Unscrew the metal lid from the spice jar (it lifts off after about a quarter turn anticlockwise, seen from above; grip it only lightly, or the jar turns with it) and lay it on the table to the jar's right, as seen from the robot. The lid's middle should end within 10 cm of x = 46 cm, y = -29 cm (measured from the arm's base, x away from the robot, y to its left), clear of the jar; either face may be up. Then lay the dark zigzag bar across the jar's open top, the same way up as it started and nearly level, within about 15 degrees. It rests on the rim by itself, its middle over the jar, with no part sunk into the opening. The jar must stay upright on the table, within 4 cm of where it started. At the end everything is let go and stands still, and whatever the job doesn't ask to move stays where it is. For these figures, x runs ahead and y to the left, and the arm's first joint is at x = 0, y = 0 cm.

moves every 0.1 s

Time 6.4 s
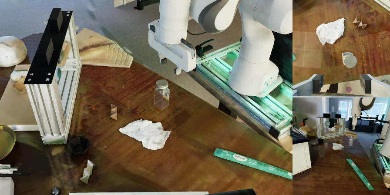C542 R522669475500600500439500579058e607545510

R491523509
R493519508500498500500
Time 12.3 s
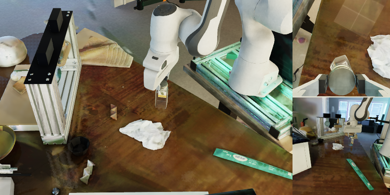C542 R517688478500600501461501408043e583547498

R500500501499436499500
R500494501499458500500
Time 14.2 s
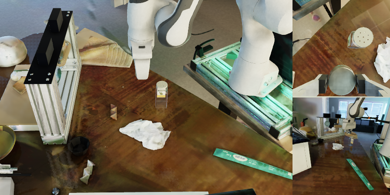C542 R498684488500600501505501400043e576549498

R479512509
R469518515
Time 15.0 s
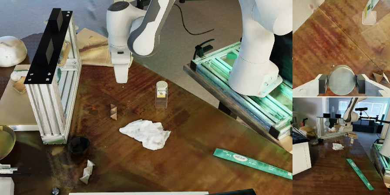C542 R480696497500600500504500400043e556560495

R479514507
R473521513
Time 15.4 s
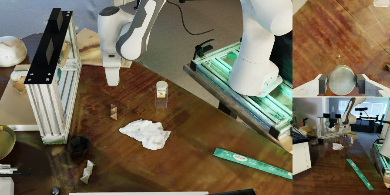C542 R472702502500600500504500400043e548566495

R493512500
R492517504
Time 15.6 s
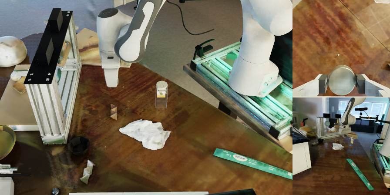C542 R470705502500600500504500400043e546568495

R492516504
R494510501
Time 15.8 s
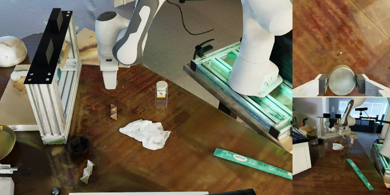C542 R469708503500600500504500400043e544570496

R496506500
R497506500
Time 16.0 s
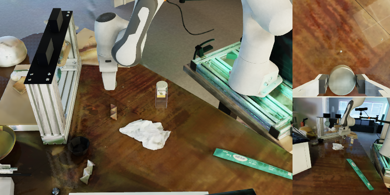C542 R468709503500600500504500400043e543571496

R499507499
R499508498
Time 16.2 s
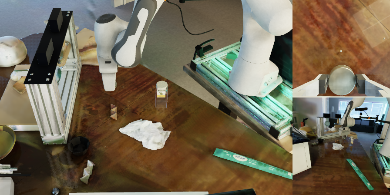C542 R468710503500600500504500400043e542572496

R500509499
R499507500e495505507
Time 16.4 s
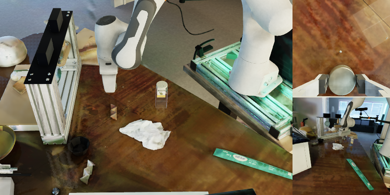C542 R468711503500600500504500400043e541573496

R499504500e497502507
hold
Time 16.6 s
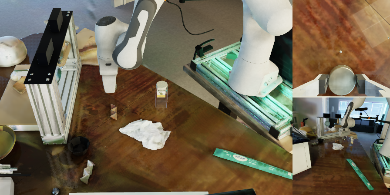C542 R468712503500600500504500400043e541573498

hold
R500501498
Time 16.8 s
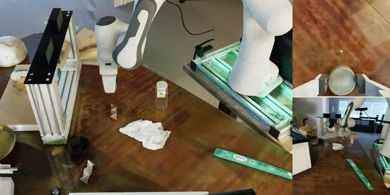C542 R468712503500600500504500400043e541573498

hold
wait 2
R500501499500501500517
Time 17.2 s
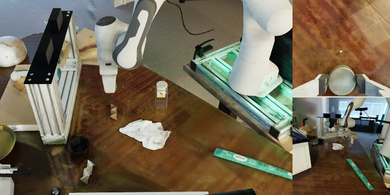C542 R468712503500600500504500400046e541573498

R500501499500501500517
R500500500500500500510
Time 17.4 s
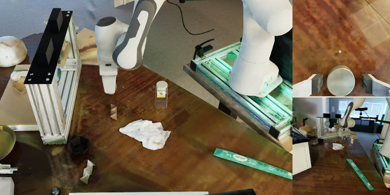C542 R468713503500600500504500400061e541574498

R499500501
hold
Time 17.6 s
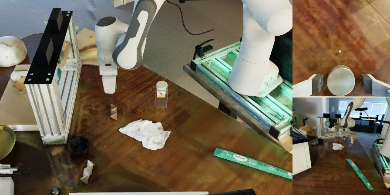C542 R468713503500600500504500400060e541574498

hold
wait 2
R500485499
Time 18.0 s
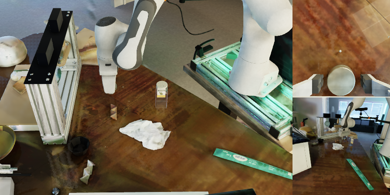C542 R468712503500600500504500400060e541573498

R501470497
R504469483500500499518
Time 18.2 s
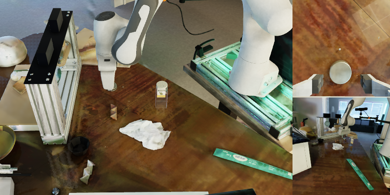C542 R468705502500600499504499400064e544570497

R507482471501500499518
R506495467501500500510
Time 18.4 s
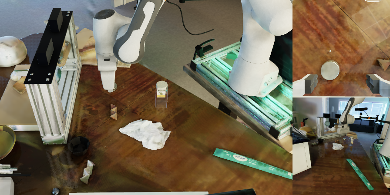C542 R469703496500600499504499400079e547567495

R505497470
R505496471
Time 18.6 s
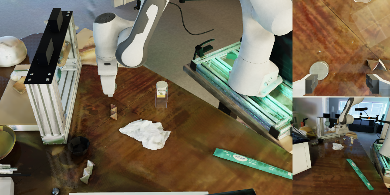C542 R469702488500600500504500400077e548567492

R506497468
R506499467
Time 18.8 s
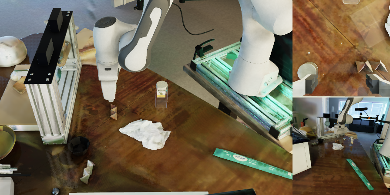C542 R471702481500600500504500400077e549567489

R505500474
R503500480
